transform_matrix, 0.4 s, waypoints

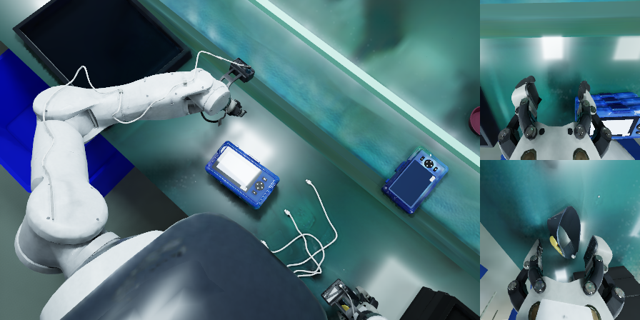R 259 -356 24, 13 16 -98, 99 -12 12, 86. L 471 304 101, 37 -1 -93, 0 -100 0, 77. Camera 182 16 1020, 18 16 -97, 67 -75 0
right matrix: 0.094 0.986 0.134 0.259 0.981 -0.115 0.158 -0.356 0.171 0.117 -0.978 0.024; gripper: 0.086
left matrix: 0.928 -0.003 0.372 0.471 -0.001 -1.000 -0.006 0.304 0.372 0.005 -0.928 0.101; gripper: 0.077

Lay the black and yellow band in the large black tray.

right matrix: 0.094 0.986 0.135 0.259 0.981 -0.115 0.158 -0.354 0.172 0.118 -0.978 0.018; gripper: 0.045
left matrix: 0.928 -0.003 0.372 0.470 -0.001 -1.000 -0.005 0.304 0.372 0.004 -0.928 0.101; gripper: 0.078
